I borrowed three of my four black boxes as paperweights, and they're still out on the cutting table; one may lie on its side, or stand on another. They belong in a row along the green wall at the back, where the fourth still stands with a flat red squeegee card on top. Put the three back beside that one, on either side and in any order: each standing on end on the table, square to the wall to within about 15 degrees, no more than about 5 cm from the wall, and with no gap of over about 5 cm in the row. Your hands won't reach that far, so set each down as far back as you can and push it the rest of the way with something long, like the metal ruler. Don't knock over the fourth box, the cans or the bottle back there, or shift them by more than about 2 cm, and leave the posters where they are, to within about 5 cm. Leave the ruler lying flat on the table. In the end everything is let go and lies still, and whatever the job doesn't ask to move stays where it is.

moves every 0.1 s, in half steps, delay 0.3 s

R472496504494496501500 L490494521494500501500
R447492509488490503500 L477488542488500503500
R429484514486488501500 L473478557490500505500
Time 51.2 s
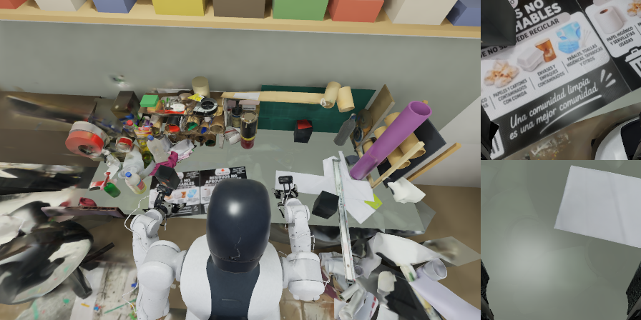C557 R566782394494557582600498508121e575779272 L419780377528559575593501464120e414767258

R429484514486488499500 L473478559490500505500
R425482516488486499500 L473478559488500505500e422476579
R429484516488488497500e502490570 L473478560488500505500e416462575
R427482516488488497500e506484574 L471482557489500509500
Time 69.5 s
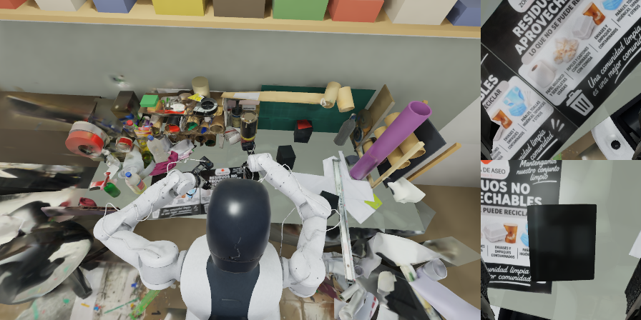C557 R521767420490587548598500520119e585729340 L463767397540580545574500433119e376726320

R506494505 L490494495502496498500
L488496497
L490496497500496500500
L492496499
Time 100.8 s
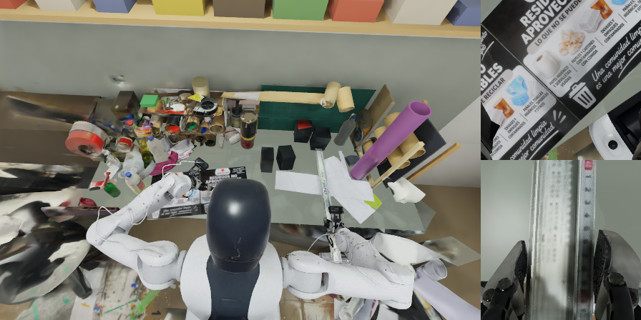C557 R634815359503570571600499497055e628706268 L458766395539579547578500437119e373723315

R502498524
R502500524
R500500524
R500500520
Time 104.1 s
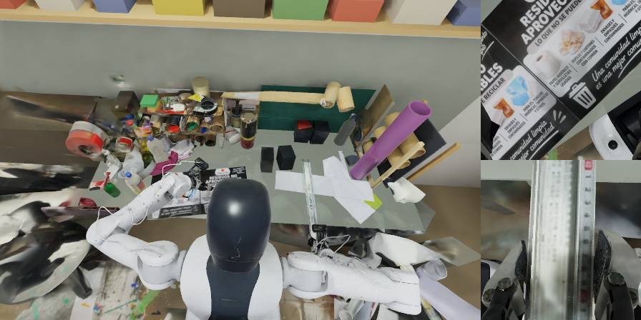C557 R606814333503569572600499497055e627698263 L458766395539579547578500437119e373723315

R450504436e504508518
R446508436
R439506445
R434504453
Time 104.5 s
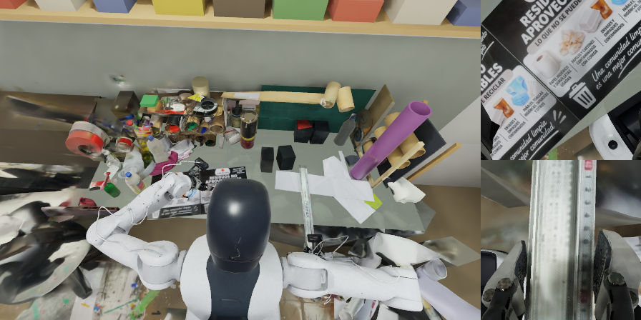C557 R598814322504569572600498497055e627698265 L458766395539579547578500437119e373723315

R427504468
R424504478
R423502490
R422502499
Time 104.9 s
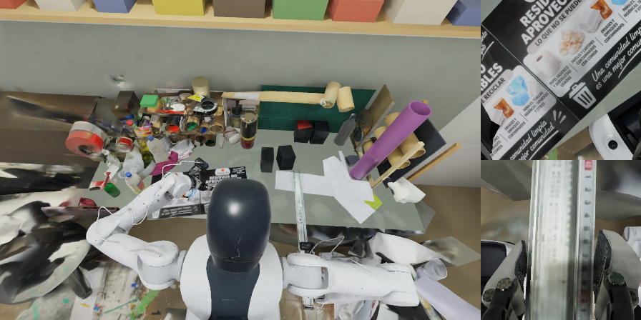C557 R587814314504569572600498497055e628704267 L458766395539579547578500437119e373723315

R447502515
R470500529
R493498537
R495496537
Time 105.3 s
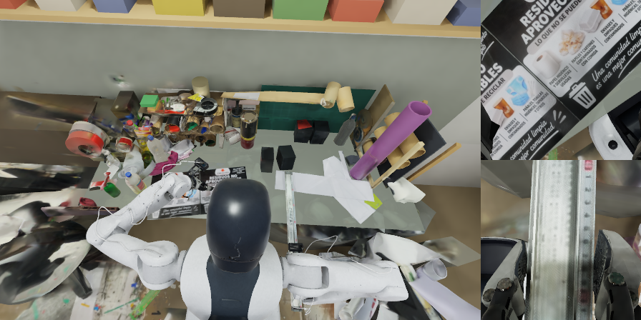C557 R573815313504570571600499496055e628715271 L458766395539579547578500437119e373723315

R500496546
R501496560
R502494572
R504494574
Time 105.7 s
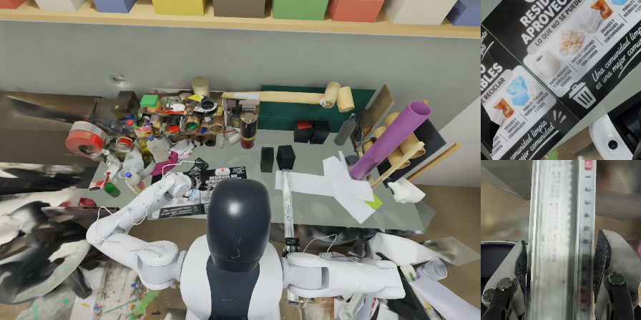C557 R571815320503571570600499496055e628717272 L458766395539579547578500437119e373723315

R504494574
R504494574
R504496576
R504496576
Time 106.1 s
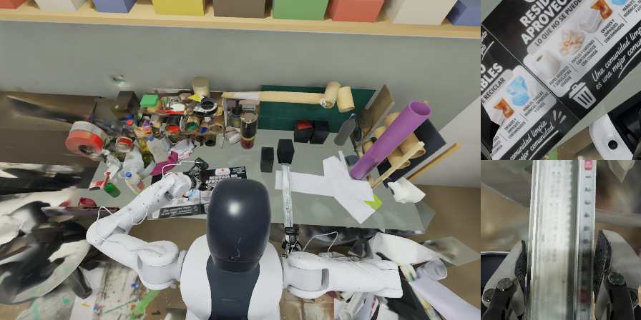C557 R572815333503571570600499496055e628718274 L458766395539579547578500437119e373723315

R504496574
R504496572
R504496574
R504496574
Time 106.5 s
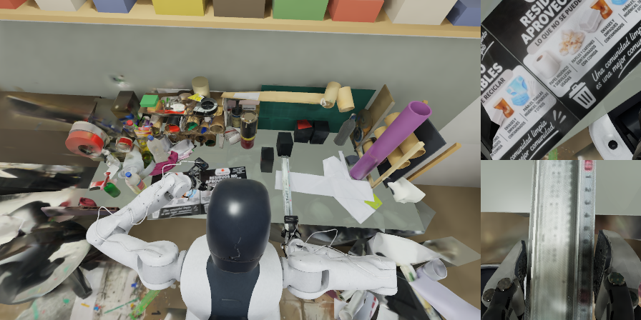C557 R574815348503571570600499497055e628721277 L458766395539579547578500437119e373723315

R502496544
R503496538
R503500540
R504496546
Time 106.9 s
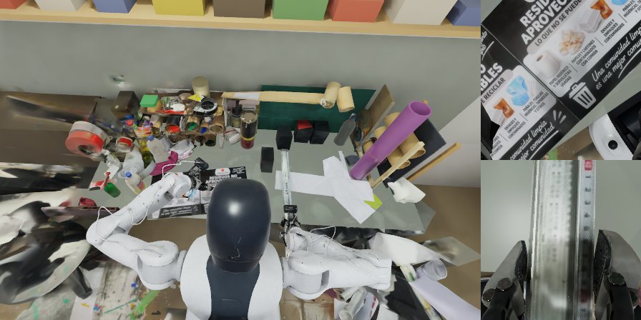C557 R575815362503571571600499496055e627724282 L458766395539579547578500437119e373723315

R500496528
R500498522e496514502
R500500522e496514502
R500500518
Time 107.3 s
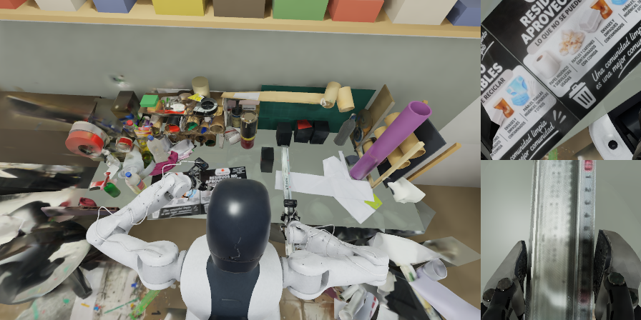C557 R575815369503571571600500496055e626726285 L458766395539579547578500437119e373723315

R499502512
R499502514
R499500516
R499498516
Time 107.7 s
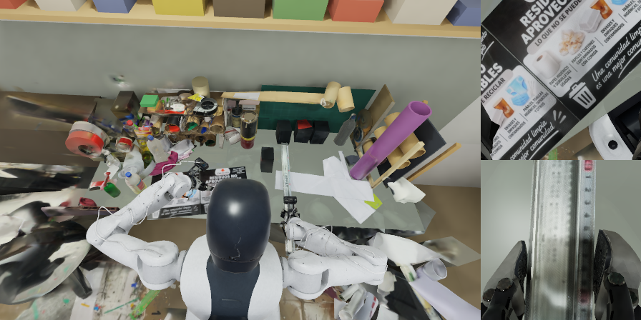C557 R576815373503570571600500496055e626728286 L458766395539579547578500437119e373723315

R499498514
R499498508
hold
hold
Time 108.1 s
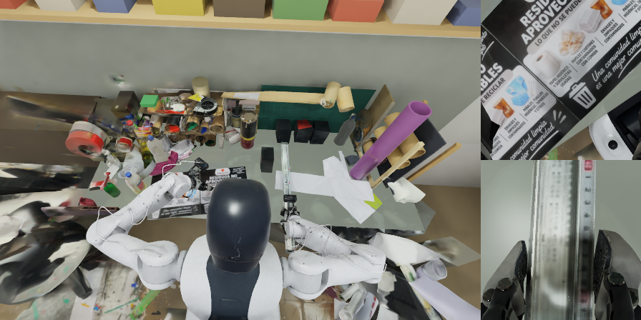C557 R576815376503571571600500496055e625729287 L458766395539579547578500437119e373723315

hold
Re496522478
Re490542459
R499506492e486550449
R501514484e481552445
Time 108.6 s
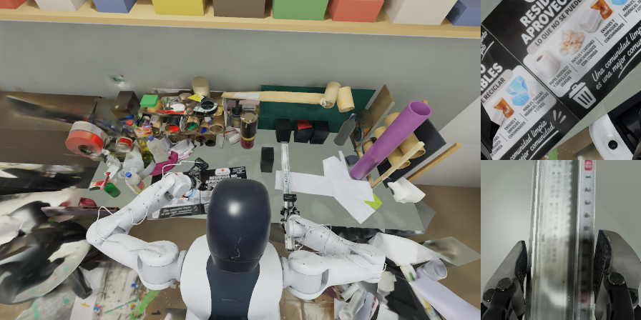C557 R576814377503570571600499497055e625730286 L458766395539579547578500437119e373723315

R503516484e475556444
R504518482494500499490e471558442
R508520479494500497490e463562437
R514520479494502497490e454570428
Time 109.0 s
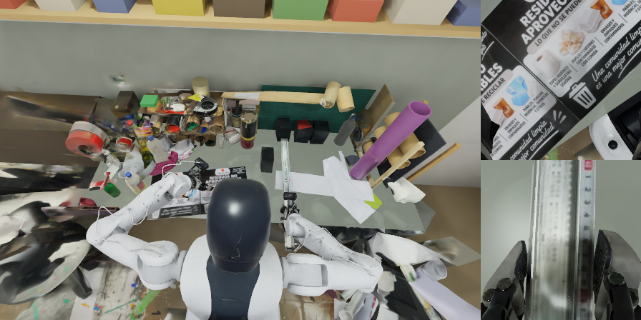C557 R575812379502568573600501496055e623738279 L458766395539579547578500437119e373723315

R517514485496504496490e443578423
R527512484494504495490e433582417
R534516479494506495490e424584412
R544518476493508493490
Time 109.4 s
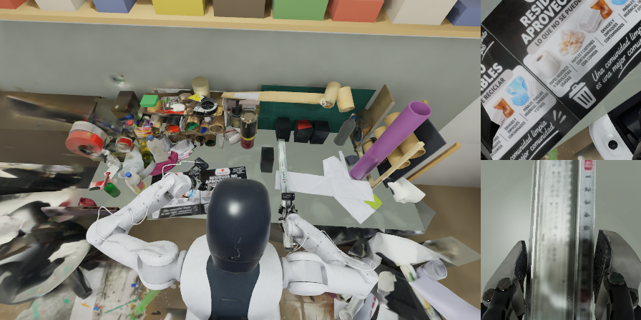C557 R572813379499568573600502499055e619745274 L458766395539579547578500437119e373723315

R554520473491510491490
R550520474491508491490e455542440
R544516476493506491490e453542442
R550520472491510493490
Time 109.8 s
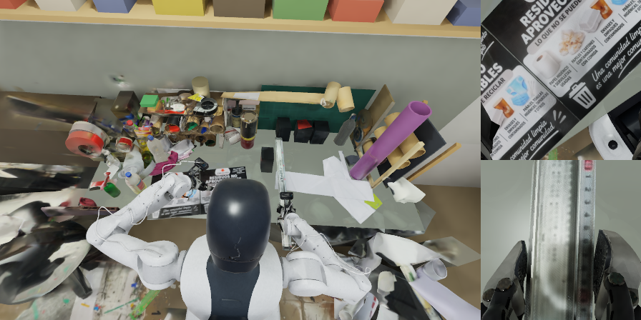C557 R570812380497568573600504500055e614752270 L458766395539579547578500437119e373723315

R556524469491512491490
R556524471491510489490
R540520475493506493490
R531512483496506496490
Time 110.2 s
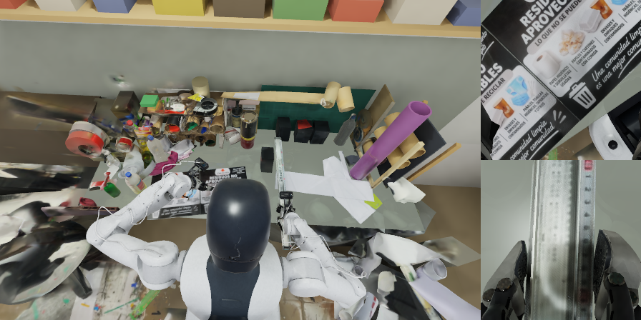C557 R570812380497568573600504500055e610756266 L458766395539579547578500437119e373723315

R523506490498506496490
R516502495
R508502497
R504500500
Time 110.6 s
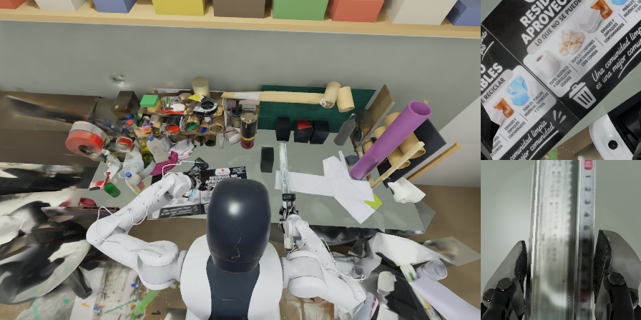C557 R574814377502570571600501497055e609757263 L458766395539579547578500437119e373723315

hold
hold
hold
hold
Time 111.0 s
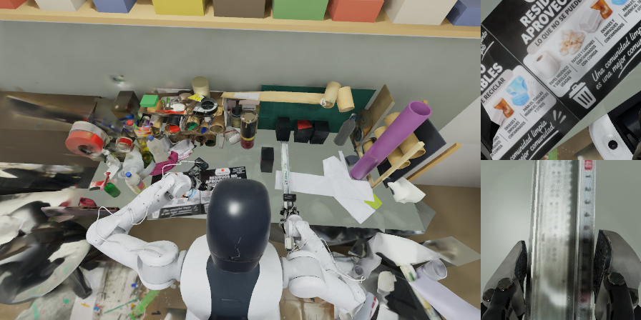C557 R575814377503570571600500496055e609757262 L458766395539579547578500437119e373723315

R496500472
R491500445
R488504429
R488504425
R488502425
R486502425498498500490
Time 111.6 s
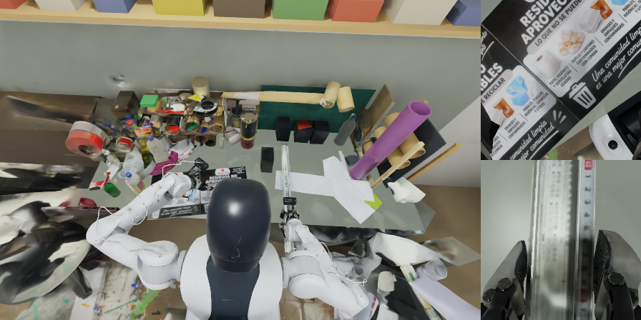C557 R575814370503570572600500496055e610754257 L458766395539579547578500437119e373723315

R488502425
R488504425
R488504425
R486504425
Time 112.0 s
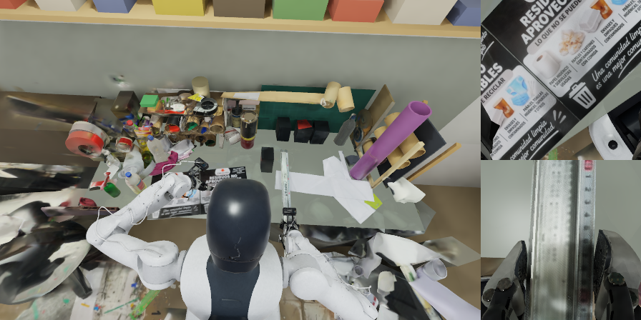C557 R572814355503570572600500496055e611746247 L458766395539579547578500437119e373723315

R485504423498498500490
R487504423
R487504423e482452451
R485504423e480452454
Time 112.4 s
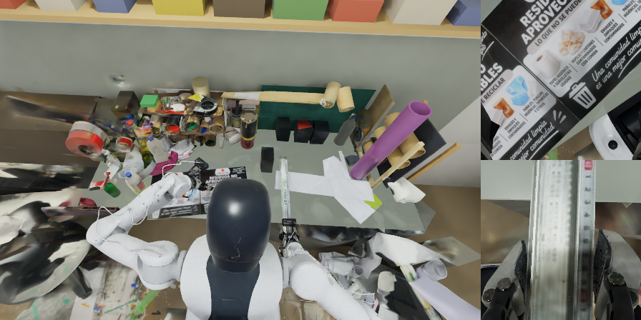C557 R570814341503570572600499497055e611737238 L458766395539579547578500437119e373723315

R485504423
R485504423
R476504426
R466504427
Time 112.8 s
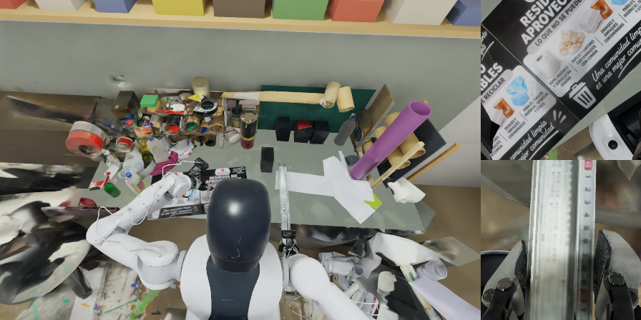C557 R567814327503569572600499497055e608728229 L458766395539579547578500437119e373723315

R451504444
R438504457
R428502480
R425502496
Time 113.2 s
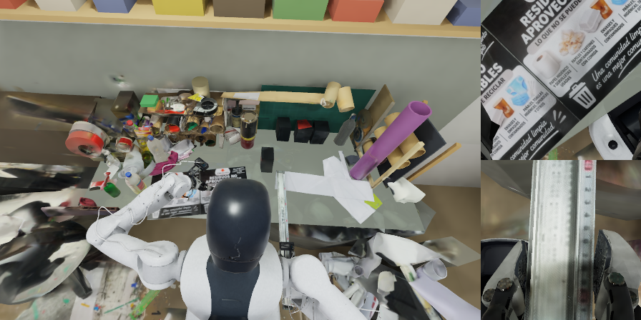C557 R562814313503570572600499497055e604721224 L458766395539579547578500437119e373723315

R433500510
R439500517e446544478
R466500531e450534480
R489500539
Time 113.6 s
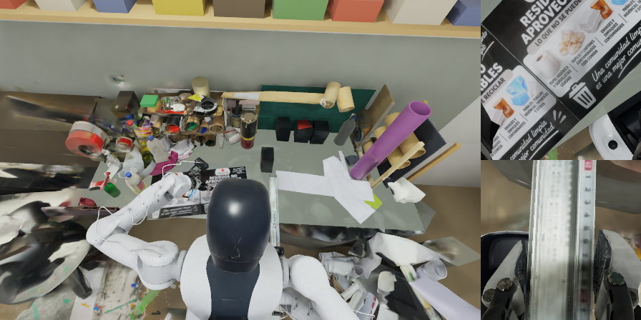C557 R549814309503571571600499497055e599728222 L458766395539579547578500437119e373723315

R495498555
R488494567502502502490
R480492574504504502490e442566507
R476492576504506502490e429570510
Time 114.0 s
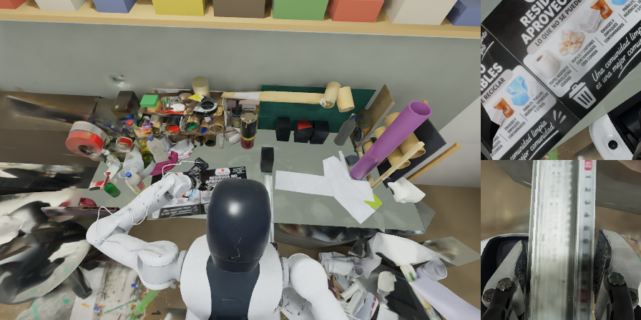C557 R543815315502571570600499497055e591736220 L458766395539579547578500437119e373723315

R482496576502508502490
R484496578502506502490
R489494579
R491494579504502500490
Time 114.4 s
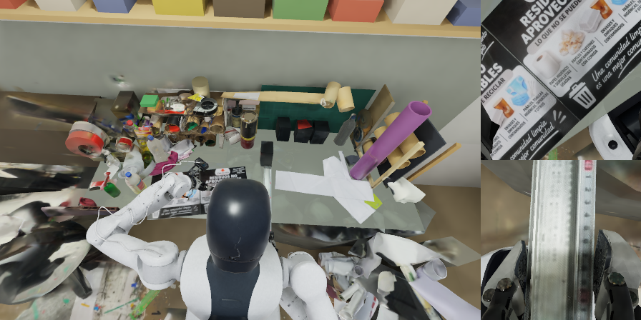C557 R540815328504571570600499494055e581749223 L458766395539579547578500437119e373723315

R497494579e466556551
R499494578
R507494580
R509494580
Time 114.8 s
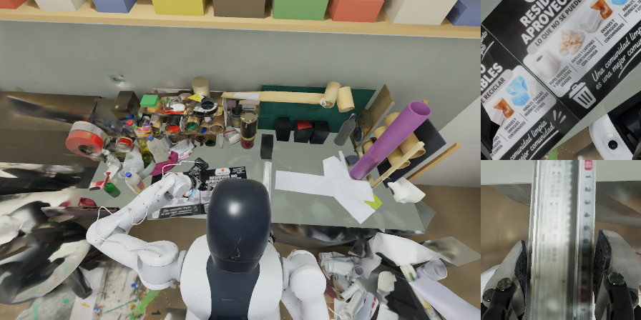C557 R538815343506571570600499492055e574762232 L458766395539579547578500437119e373723315

R509494580
R509494578
R506494550
R506494544
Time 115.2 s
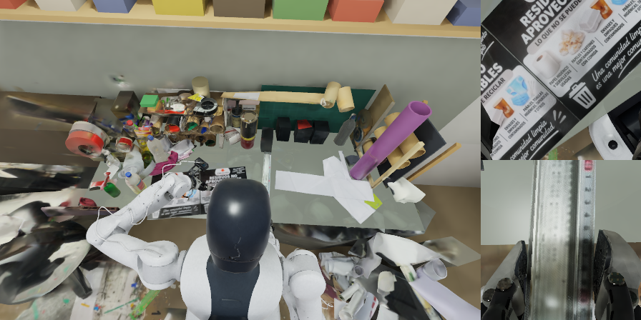C557 R539815358506571570600499492055e570771243 L458766395539579547578500437119e373723315

R502498544
R504494548
R503496532
R502496526
